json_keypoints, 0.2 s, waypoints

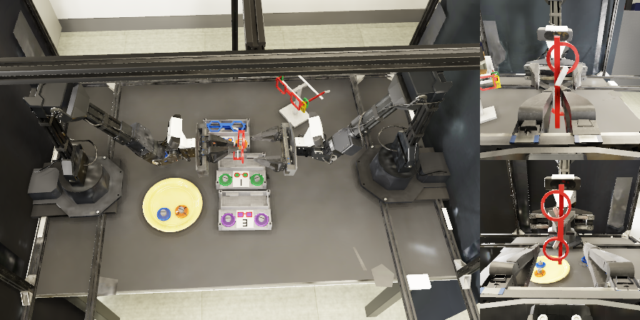R -9 -41 213, 0 99 17, 100 0 1, 62. L -11 22 225, -1 -99 13, -100 1 2, 6. Camera -628 38 1175, 52 -3 -86, -5 -100 0
{"right": {"points": [-8.5, -159.2, 192.4, -50.0, -41.0, 212.4, 32.1, -40.8, 212.9]}, "left": {"points": [-10.4, 141.2, 209.4, -24.1, 22.4, 225.7, 2.0, 22.2, 225.2]}}

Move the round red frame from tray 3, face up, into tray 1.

{"right": {"points": [-7.5, -152.3, 195.7, -49.3, -34.2, 216.3, 33.6, -34.1, 217.0]}, "left": {"points": [-6.8, 141.9, 203.0, -16.9, 23.3, 221.1, 3.1, 23.2, 220.9]}}
